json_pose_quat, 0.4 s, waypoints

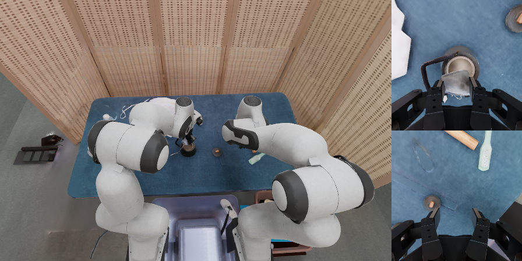R 400 -190 195, -1 0 -100, -79 -61 0, 49. L 458 75 118, 0 -2 -100, -70 -72 2, 35. Camera -159 49 1166, 54 -2 -84, 0 -100 2
{"right": {"position": [0.400, -0.190, 0.195], "rotation": [0.001, 0.898, -0.440, -0.002], "gripper": 0.049}, "left": {"position": [0.458, 0.075, 0.118], "rotation": [0.010, 0.926, -0.377, 0.003], "gripper": 0.035}}

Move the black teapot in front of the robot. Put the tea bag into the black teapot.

{"right": {"position": [0.400, -0.205, 0.200], "rotation": [0.001, 0.901, -0.433, -0.002], "gripper": 0.050}, "left": {"position": [0.458, 0.064, 0.109], "rotation": [0.001, 0.930, -0.366, 0.002], "gripper": 0.000}}
